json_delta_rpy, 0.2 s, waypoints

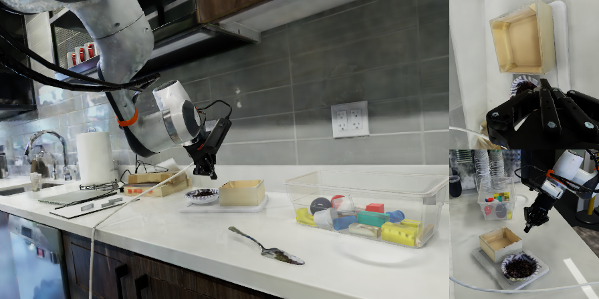R 736 94 121, 58 10 -81, -80 -11 -59, 0. Camera 16 -514 266, 79 61 -6, 60 -79 -9

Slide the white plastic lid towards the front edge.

{"arm": {"position": {"x": 77.1, "y": -39.2, "z": -9.3}, "rotation": {"roll": 1.5, "pitch": -0.1, "yaw": 2.9}}}
